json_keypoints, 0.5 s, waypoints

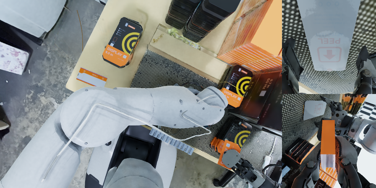R 216 -238 165, 36 80 -48, 0 52 85, 14. L 347 -77 14, 0 0 -100, -84 55 0, 90. Camera 337 107 708, -2 -1 -100, 30 -95 0
{"right": {"points": [173.0, -333.6, 223.5, 216.0, -246.6, 150.8, 215.9, -228.8, 180.1]}, "left": {"points": [346.6, -76.4, 134.3, 300.5, -46.7, 14.2, 392.7, -106.9, 14.4]}}

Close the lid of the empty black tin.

{"right": {"points": [173.2, -333.7, 223.7, 216.2, -245.6, 152.8, 216.1, -230.0, 178.5]}, "left": {"points": [332.6, -47.9, 188.5, 281.7, -30.6, 67.9, 381.0, -77.4, 69.3]}}
